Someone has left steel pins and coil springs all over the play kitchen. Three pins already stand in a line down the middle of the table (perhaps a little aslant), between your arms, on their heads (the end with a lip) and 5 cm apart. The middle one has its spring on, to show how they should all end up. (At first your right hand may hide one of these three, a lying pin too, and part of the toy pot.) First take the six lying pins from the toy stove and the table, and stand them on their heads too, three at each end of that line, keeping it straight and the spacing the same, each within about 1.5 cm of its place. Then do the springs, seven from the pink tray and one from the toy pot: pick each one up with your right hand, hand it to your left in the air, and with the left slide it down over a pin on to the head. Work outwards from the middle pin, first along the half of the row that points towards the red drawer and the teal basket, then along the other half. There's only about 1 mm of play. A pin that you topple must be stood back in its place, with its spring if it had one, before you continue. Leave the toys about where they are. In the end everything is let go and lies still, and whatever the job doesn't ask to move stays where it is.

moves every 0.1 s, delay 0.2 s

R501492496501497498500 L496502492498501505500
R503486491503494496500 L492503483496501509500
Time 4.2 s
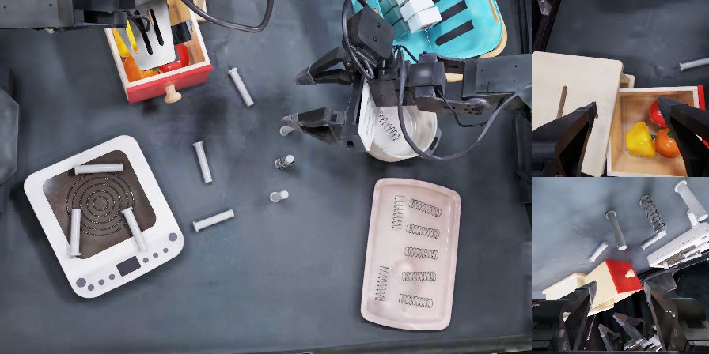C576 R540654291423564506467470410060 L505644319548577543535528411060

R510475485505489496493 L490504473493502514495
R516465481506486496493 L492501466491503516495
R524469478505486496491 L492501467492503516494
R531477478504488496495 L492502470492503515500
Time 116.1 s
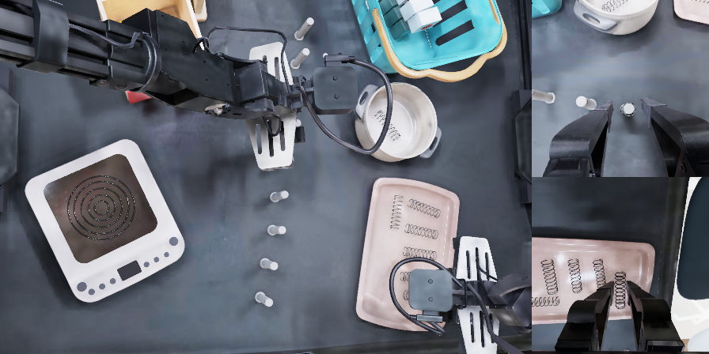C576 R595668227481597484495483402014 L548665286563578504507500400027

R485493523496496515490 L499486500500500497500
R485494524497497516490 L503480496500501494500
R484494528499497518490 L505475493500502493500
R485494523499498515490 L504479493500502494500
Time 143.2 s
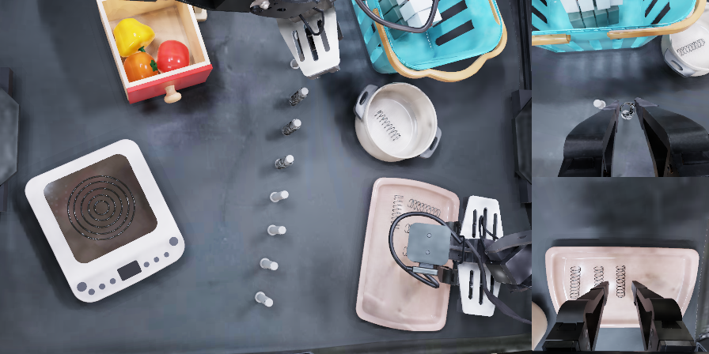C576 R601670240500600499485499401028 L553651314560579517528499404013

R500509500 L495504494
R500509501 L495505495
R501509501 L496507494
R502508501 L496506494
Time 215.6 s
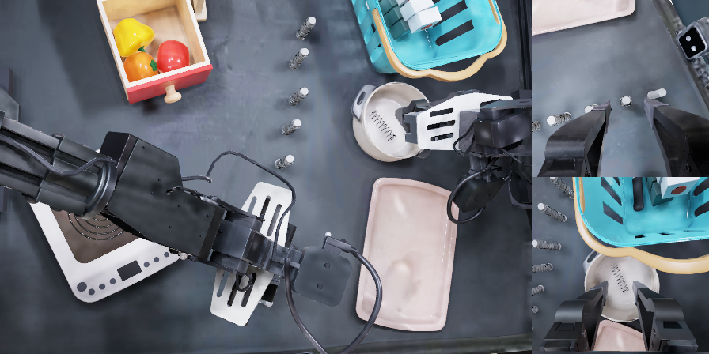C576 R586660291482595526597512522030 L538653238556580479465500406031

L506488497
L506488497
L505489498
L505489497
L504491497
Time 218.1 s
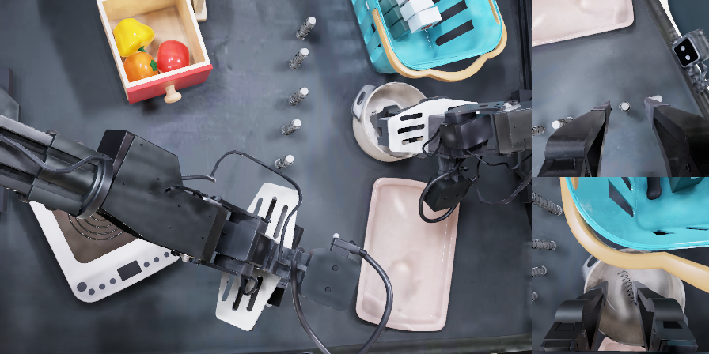C576 R582671291480595523596515522030 L539650237558579479465500406031

R503508503
R502508503
R502508503
R502507503
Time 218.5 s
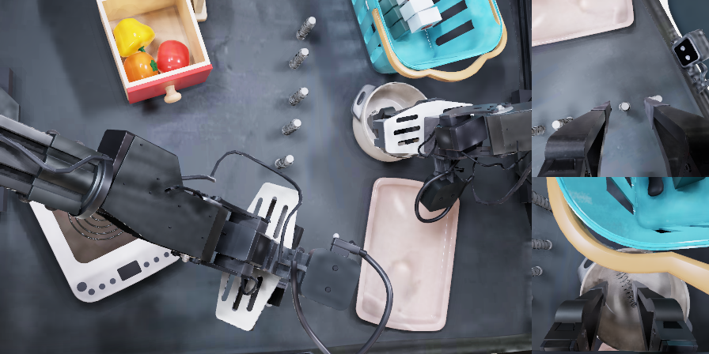C576 R581674291480595523596515523030 L539650237558579479465500406031

R503506503
R503505503
R503503503
R503502503
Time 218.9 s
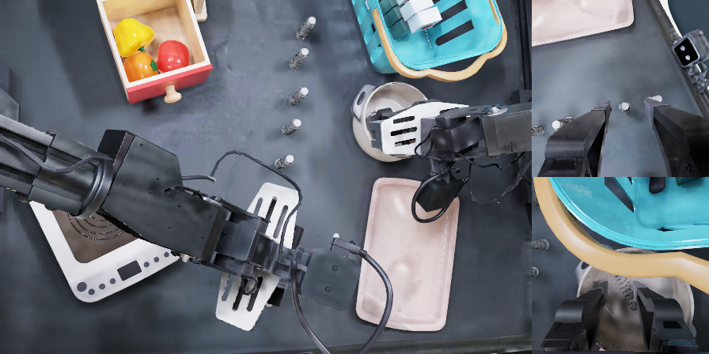C576 R581675291480595523596515523030 L539650237558579479465500406031

R503502503
R503502503
R502502502
R500501501
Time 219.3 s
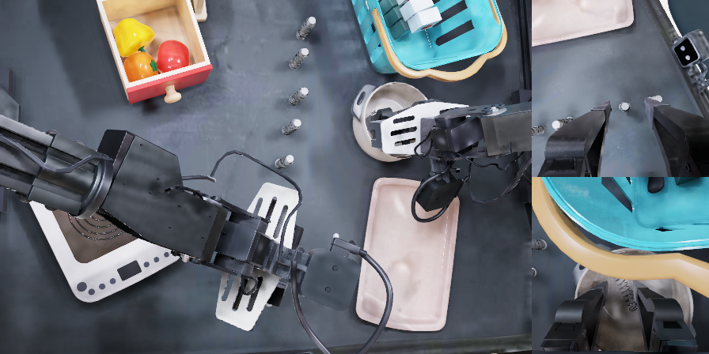C576 R582676292480595523596515522030 L539650237558579479465500406031

hold
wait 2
R500500500500500500487
R500501500501500500487
R500501499500500500474
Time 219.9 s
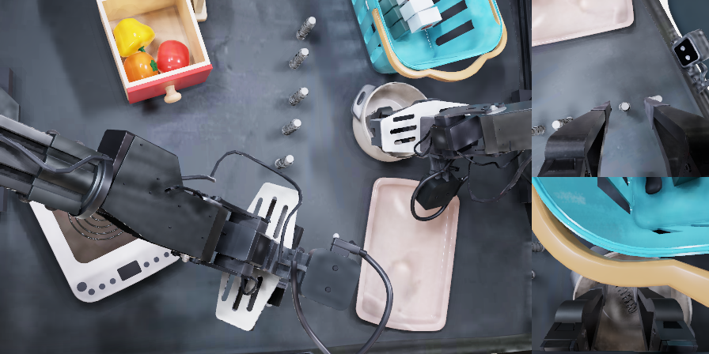C576 R582676292481595523597514522026 L539650237558579479465500406031

R500501499500499500480
R500501499500499500485
R500501499500500500485
R501501499500500500485
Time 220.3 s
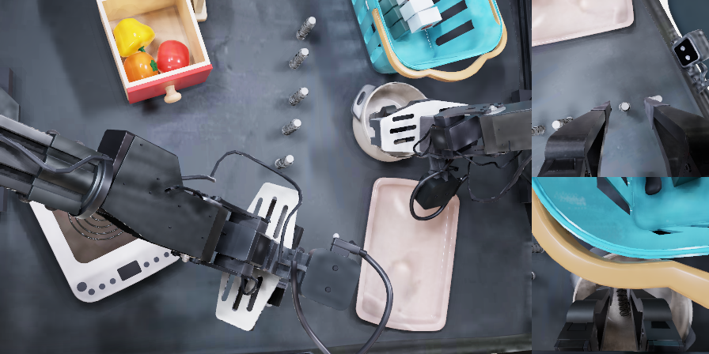C576 R582676292480595523597515521015 L539650237558579479465500406031

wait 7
R501491499
R500481499
R500470499
R496460499499501502490
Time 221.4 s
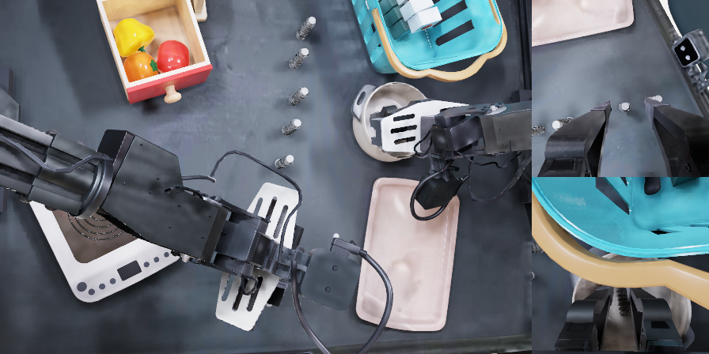C576 R583675292482596523597513521015 L539650237558579479465500406031

R492459497496505505490
R491463496494509506490
R491471495491513507490
R490476496489516509490
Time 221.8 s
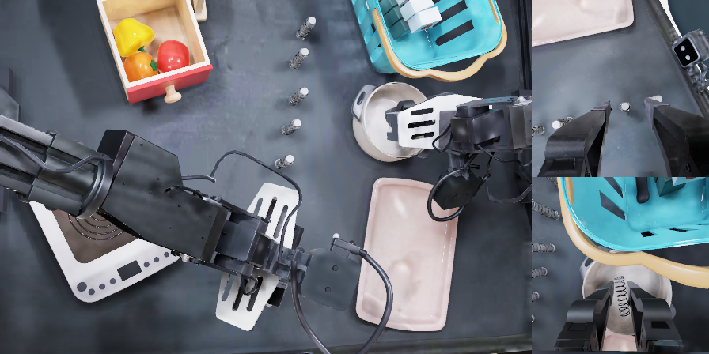C576 R584664291482596521598515516015 L539650237558579479465500406031

R490478497488519510490
R490479497488519510490
R489480496487519510490
R489481495487519510490
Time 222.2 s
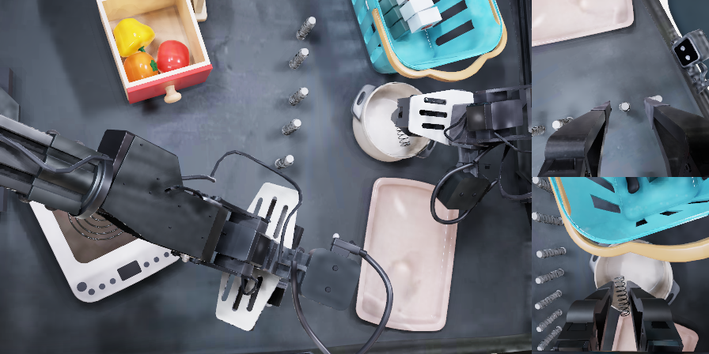C576 R583659288479597512597522494015 L539650237558579479465500406031

R488484494487520510490
R487486492488520510490
R488488492488519510490
R489491490487519510490
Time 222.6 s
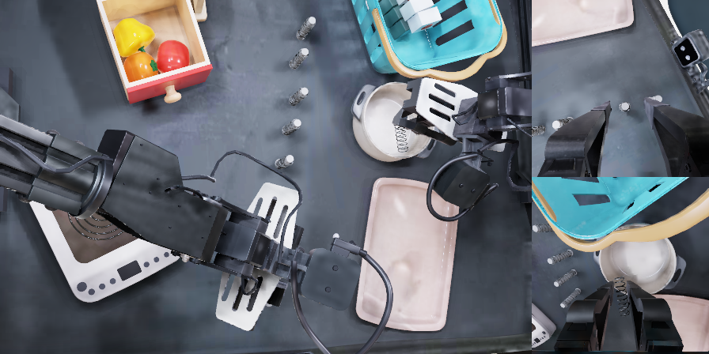C576 R581656285473596503591527467015 L539650237558579479465500406031

R491493491487519509490
R490493491488519509490
R491494491488519509490 L508499508498498496500
R491494490488519509490 L515498516497496492500
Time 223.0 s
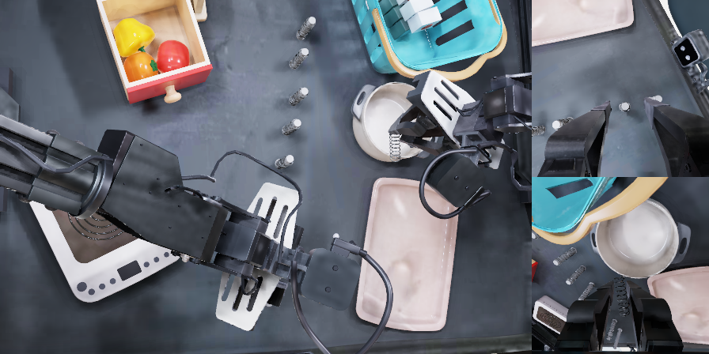C576 R579656281465593496578527444015 L539650237558579479465500406031

R491494490488517509490 L522498527496494488506
R491494489489516508490 L526498535496492486506
R492493491491512507490 L520501530497493489500
R493495492492511507490 L519504530498492489500
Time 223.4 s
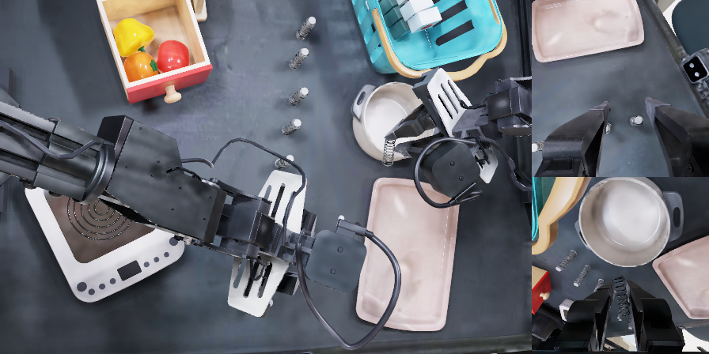C576 R577656278457590492561522424015 L547647243570568478469501405037

R493496492491512507490 L521505531499492488500
R493496492492511506490 L520505531499493489500
R493498493492512506490 L521504533500493488505
R492498494491513508490 L523504533503494487505
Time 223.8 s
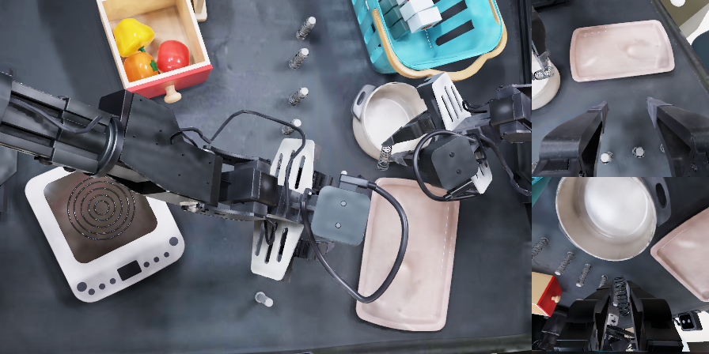C576 R576656275451586490548517414015 L555645253582555484479503402037

R494500495493511507490 L520504530503494488500
R494501495492512507490 L518507529502493489500
R493502494491513507490 L517508528502493490500
R494501495493510506490 L513508524502494492500
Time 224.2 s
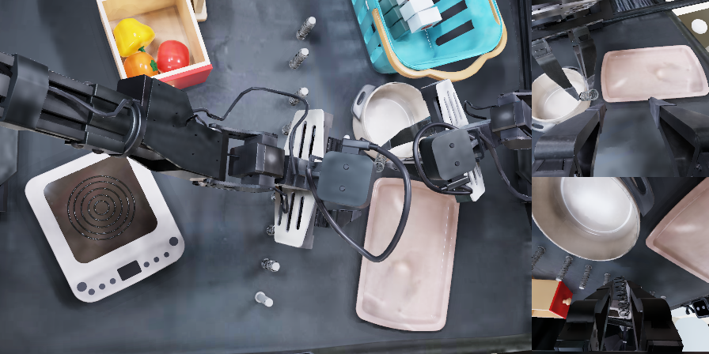C576 R575658274444582489533510406015 L563644262591541491487509401041

R493500496493510505490 L509511518502496495500
R491498496493511505490 L507513514502496497500
R489493496495508505490 L504510509502498499500
R489489497498503504490 L502506507
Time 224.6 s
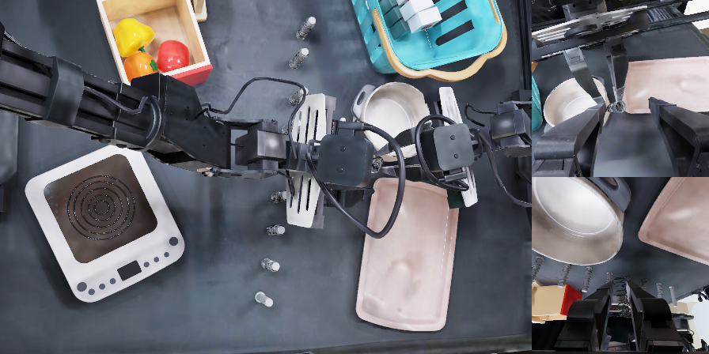C576 R573659272439578490518501402015 L567646268594534497493512401041

R490488498499501503490 L501503505
R489488499 L501502505
R488485498500500503490 L501502504
R487484498500500503490 L500501504
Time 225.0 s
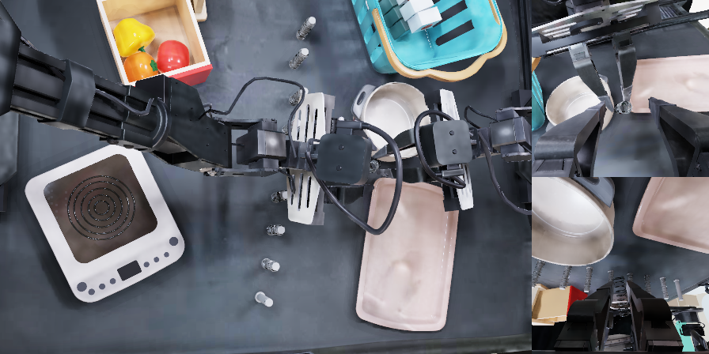C576 R572658271438578491514499401015 L567647269594534498493513401041

R487483499500500503490 L500502504
R488484499500500503490 L500501503
R489486499500500504490 L499502501
R490488499500500504490
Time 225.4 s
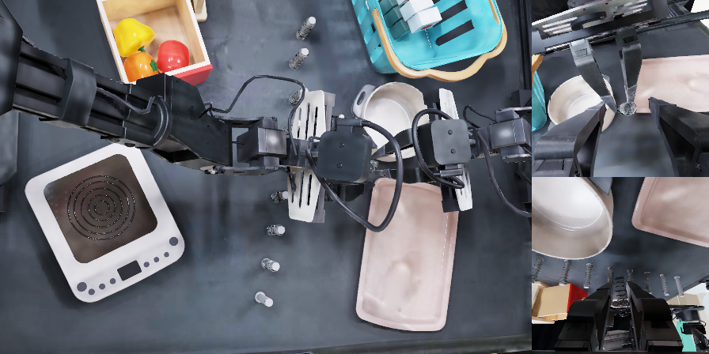C576 R571656271438578491513499401015 L568647270594534499494513401041

R491488499500499504490
R491488499500499504490
R491488499500500504490
R491489499500500503490
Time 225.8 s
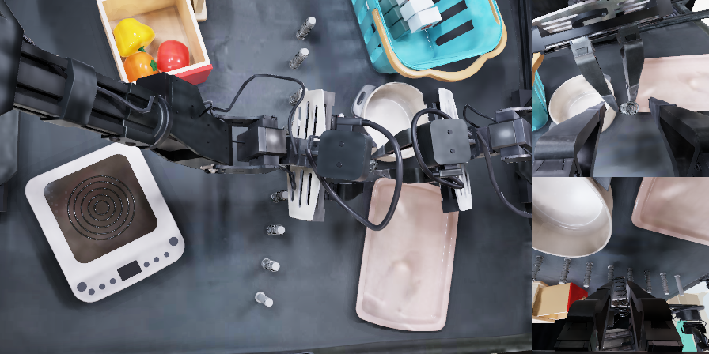C576 R571656271438578491514499401015 L568648270594534499494513401041

R494491500
R497494499
R498497500
hold
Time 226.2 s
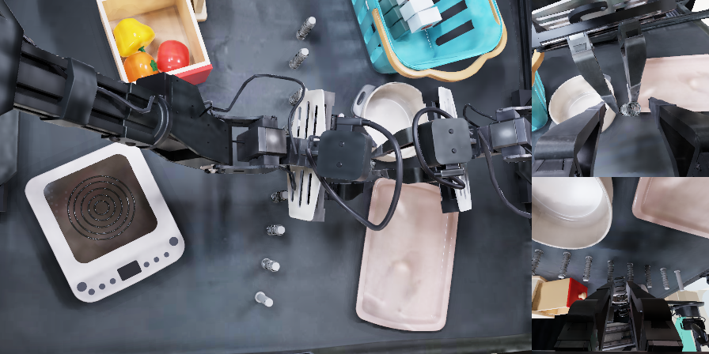C576 R569654271436576491514499401015 L568647270594534499494513401041

hold
hold
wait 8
L500500499500500500489
L499501497500500500489
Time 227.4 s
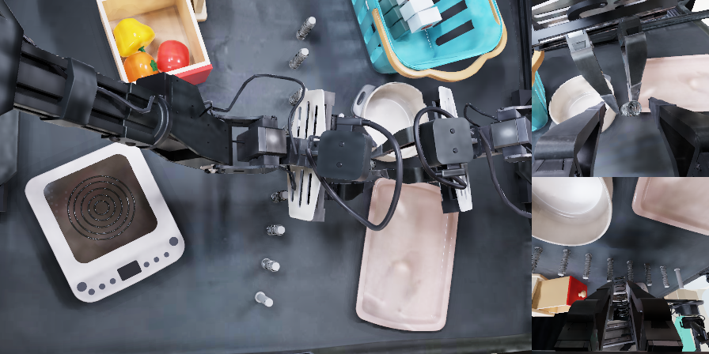C576 R568653271436576490514499401015 L568647270594534499494513401041

L500501498500500500463
L499501497500500500469
L500501497500500500483
L500501499500500500488
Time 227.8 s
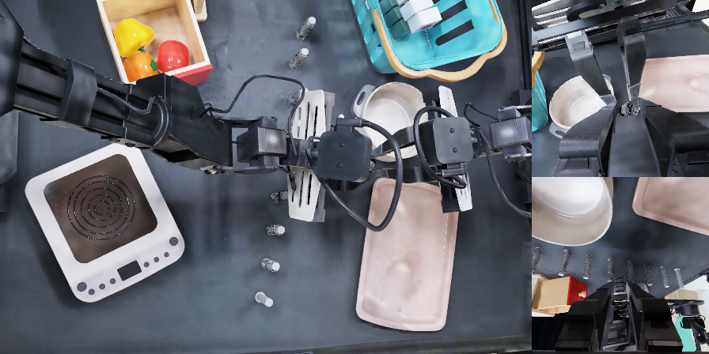C576 R568653271436576491514499401015 L568647270594533499494514401013

L499501499499500500488
L500501499500500500488
R500500500500500501514
R501500500500500500511
